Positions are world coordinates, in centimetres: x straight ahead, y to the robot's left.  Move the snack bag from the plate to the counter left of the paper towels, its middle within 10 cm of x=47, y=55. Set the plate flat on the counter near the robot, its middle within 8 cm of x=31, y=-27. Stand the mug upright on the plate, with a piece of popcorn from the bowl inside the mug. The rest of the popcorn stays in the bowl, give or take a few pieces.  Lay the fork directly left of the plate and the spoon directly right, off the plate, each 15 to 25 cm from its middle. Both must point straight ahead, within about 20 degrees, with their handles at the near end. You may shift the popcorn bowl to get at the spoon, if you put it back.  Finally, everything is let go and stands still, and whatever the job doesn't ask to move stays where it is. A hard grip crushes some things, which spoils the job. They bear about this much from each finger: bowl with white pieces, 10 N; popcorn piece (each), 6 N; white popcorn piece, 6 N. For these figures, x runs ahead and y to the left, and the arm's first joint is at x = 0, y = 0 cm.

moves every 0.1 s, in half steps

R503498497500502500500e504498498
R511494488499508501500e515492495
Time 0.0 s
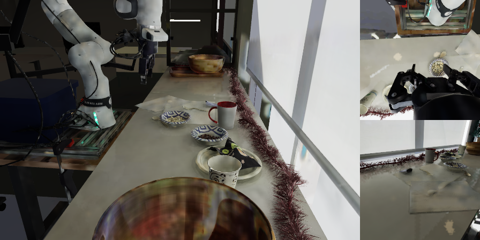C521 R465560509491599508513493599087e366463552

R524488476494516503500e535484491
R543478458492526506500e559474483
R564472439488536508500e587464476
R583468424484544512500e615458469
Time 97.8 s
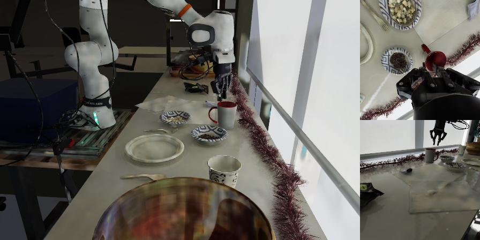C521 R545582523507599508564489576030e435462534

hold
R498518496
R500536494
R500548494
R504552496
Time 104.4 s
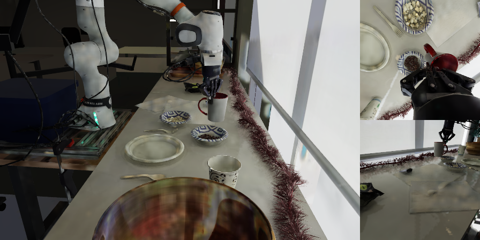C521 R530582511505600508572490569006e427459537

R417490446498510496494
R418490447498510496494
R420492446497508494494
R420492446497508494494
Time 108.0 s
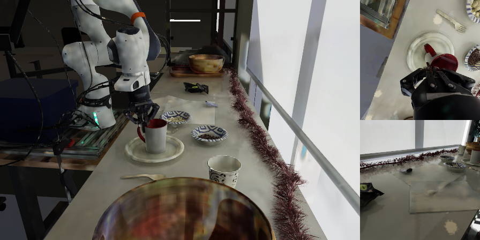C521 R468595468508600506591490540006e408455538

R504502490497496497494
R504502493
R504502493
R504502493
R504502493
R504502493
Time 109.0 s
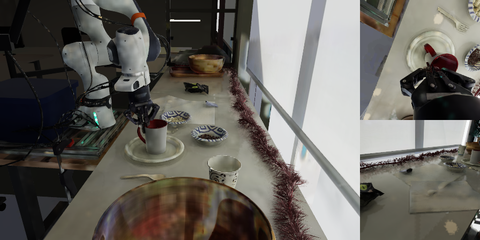C521 R468595467509600505590490542006e409455537

hold
hold
hold
R503500500501500499514
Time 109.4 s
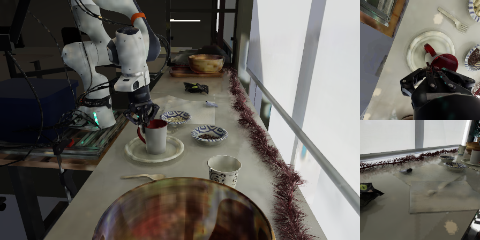C521 R468595467509599505590490542006e409455537

R503500500501500499512
R501500499500500500511
hold
hold
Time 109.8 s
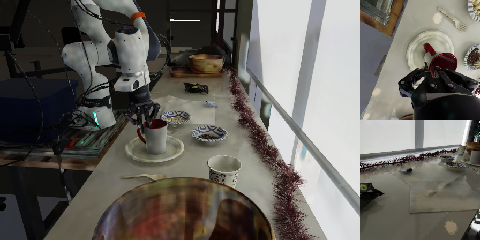C521 R468595466510599504590489542017e408455538

R497502503
R497502503
R497502503
R497502503
R497502503
R496502502
R494480500
R492460500
R490432499
R484408499
R487412515500490503500
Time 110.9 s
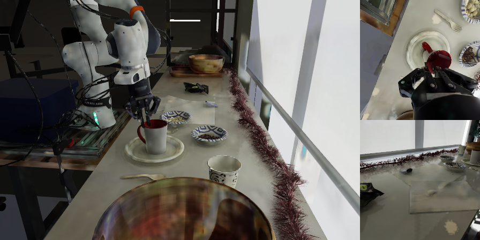C521 R469587466511599505589488543017e405454541

R490424532497482503500
R500458557496468504500
R506488576496454504500
R510510590496448507500
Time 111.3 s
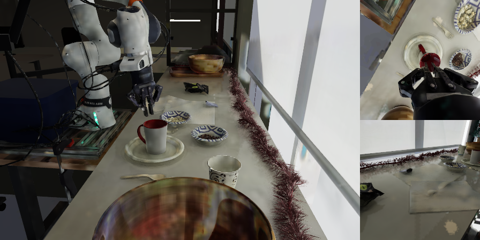C521 R472580472511599505582488556017e399454548

R511520594496444507500
R510522593493442507500
R511522589493442505500
R511522586492442503500
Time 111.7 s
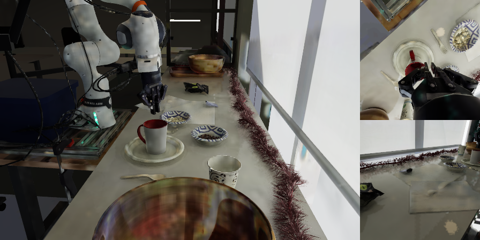C521 R476583487507599508563490577017e398454550

R512522582490442502500
R513522580490442502500
R515522579490442502500
R516524580490444502500
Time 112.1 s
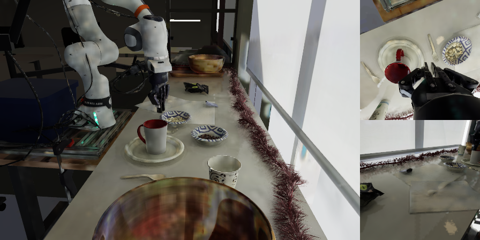C521 R481587500505600508538491592017e397454551

R516524577490444502500
R516526577489442501500
R518528576489442501500
R519530574490442502500
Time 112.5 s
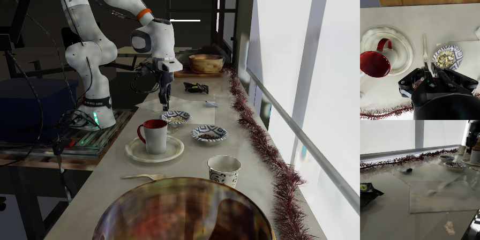C521 R485590513503600506511494599017e397454551

R522532574490442502500
R523534573492442503500
R525538574493442502500
R525540574493442502500
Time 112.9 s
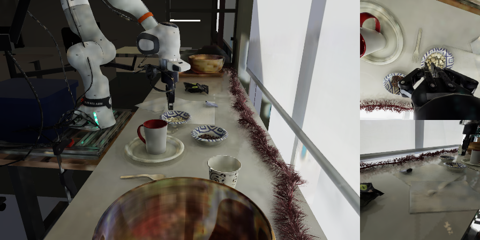C521 R489593526501600504482496598017e400454550

R526540570493444502500
R518530549493458502500
R517530540493464502500
R518528533494468500500
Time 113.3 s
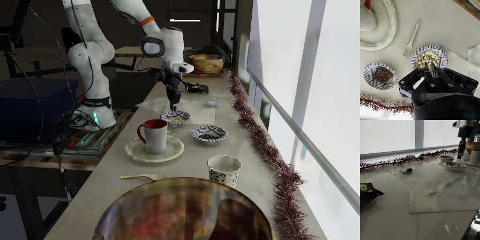C521 R491598535501600502462498592017e405454549

R521528530496470502500
R520526526496476502500
R518526519496484502500
R516526512497490500500
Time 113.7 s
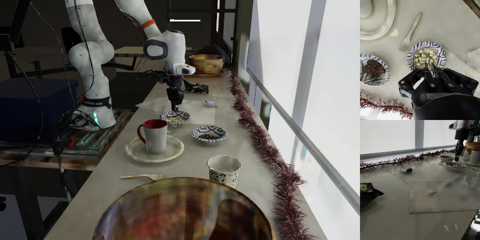C521 R493601539500600501453499588017e409454549

R512526508497494500500
R510524507
R510524507
R512522508
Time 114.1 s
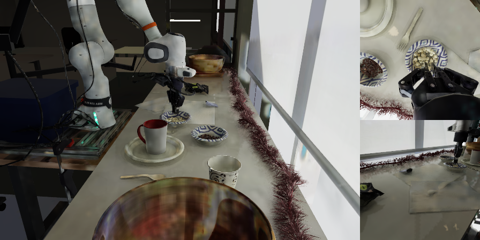C521 R494604541500600501451499587017e412455548

R512520508
R509516505
R507510504
R506508503
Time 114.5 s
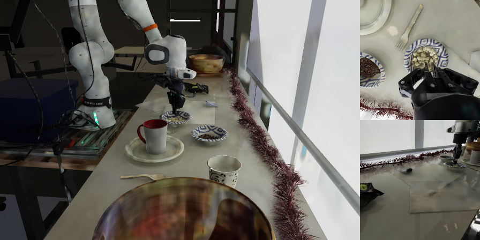C521 R494605541500600501450499587017e415455547

R507504501
R507504501
R507504501
R506504503
R506504503
R506504503
R506504503
R506504503
R504504501
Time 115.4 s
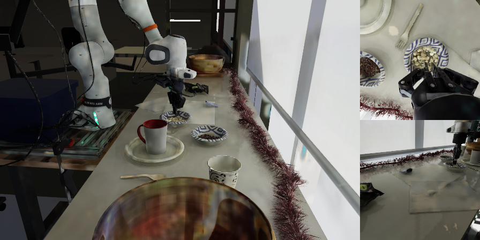C521 R495605542500600500450500587017e415455547

R503504500
R503502497
R503502497
R501500496
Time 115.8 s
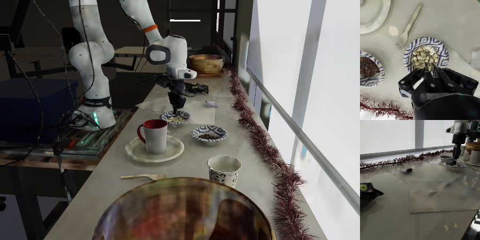C521 R495606542500600500450500587017e416455547

hold
hold
hold
hold
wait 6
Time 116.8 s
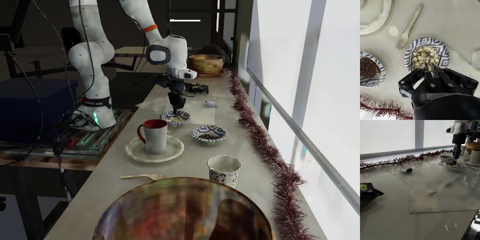C521 R495606541500600500451500587017e416455547

hold
R503510500
R503520497
R503526497
R501530499
R500528500
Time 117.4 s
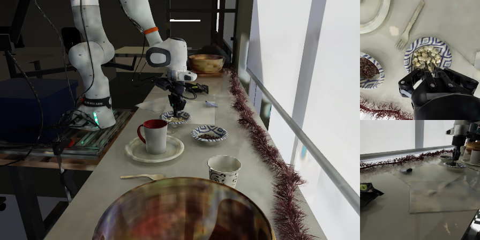C521 R495609541500600500450501587017e419456546

R501526501
R503518500
R503516500
R503518500
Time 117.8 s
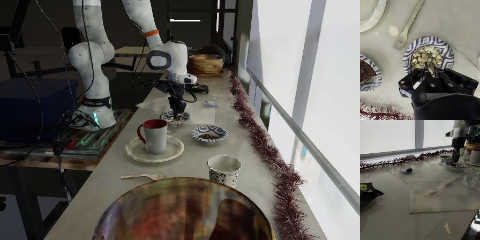C521 R495611541500600500450500587017e423457545

R501520499
R500522500
R500518500
R501512499
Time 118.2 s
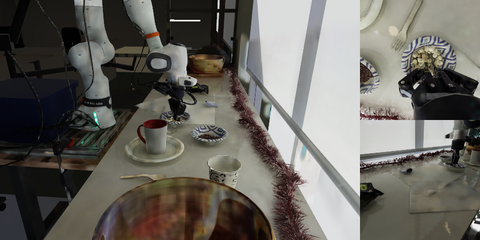C521 R495614541500600500450500587017e425457544

R500506497
R500504497
R500504497
R500504497
R500504497
R498504496
R497504497
R497504497
R497504497
R497504497
R497504497
R497504497
R497504497
R497504497
R499504499
R497504500
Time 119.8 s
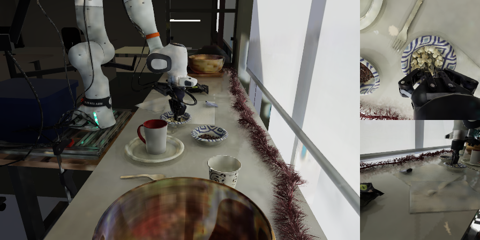C521 R496614541501600500451500587017e426458544

R497504500
R497504500
R497504500
R497504500
hold
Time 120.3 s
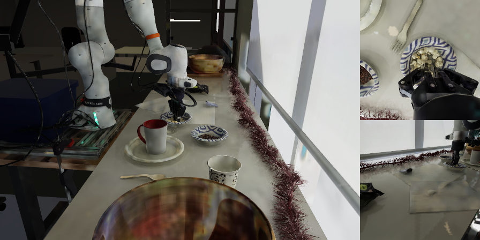C521 R495615541500600500451500587017e426458544

R503496503
R504496504
R503496503
R503496503
R503496503
R503496503500498500495
R503496503500498500495
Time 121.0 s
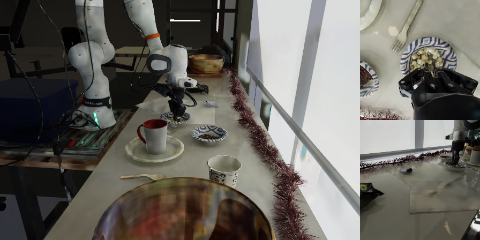C521 R495615541500600500451500587014e427458544

R503496503
R502496504
R502496504
R502496504
R502496504
R502496504
R502496504
R501496501
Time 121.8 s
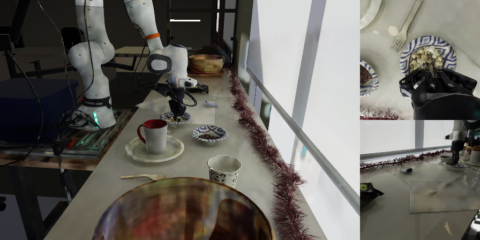C521 R495615541500600500450500587012e427458544

R500484500
R499472499
R497448500
R496424499
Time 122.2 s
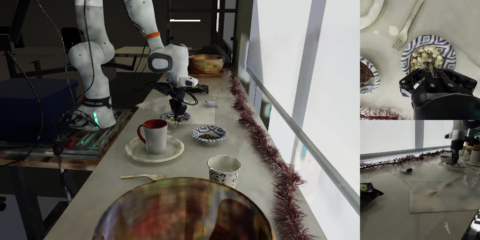C521 R496613541499600500450500587012e424457544

R493402496
R488390492
R484394485
R481404480
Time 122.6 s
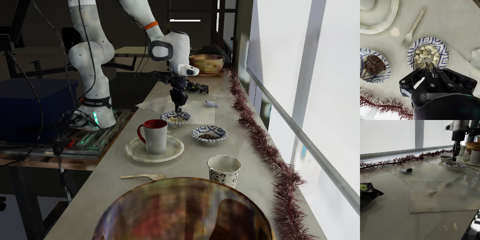C521 R497600539499600498450501587012e413455548

R481432485
R483460492
R485480502
R485492505
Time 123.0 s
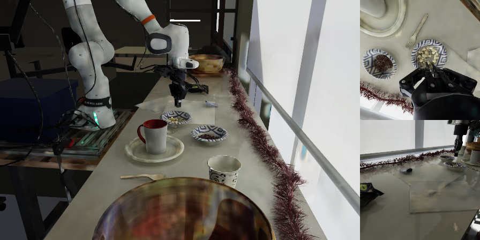C521 R496594537500600498450502587012e405454549

R483496506
R483496506
R485496508
R486496506
R486496506
R486496506
R486496506
R486496506
R486494503
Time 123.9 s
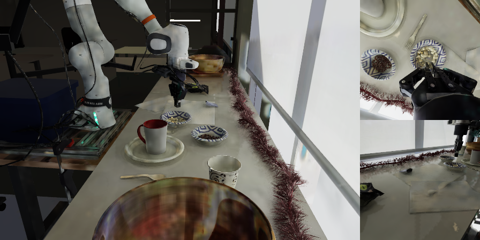C521 R496594537499600499450500587012e405454549

R487494502
R492494500
R494496500
R496496502
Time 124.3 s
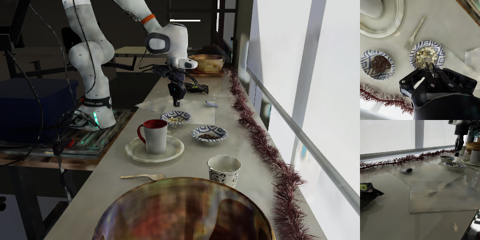C521 R495594537499600500450500587012e404454550

R496498502
R496498502
R497498500
R497496500
R497496500
R497496500
R497496500
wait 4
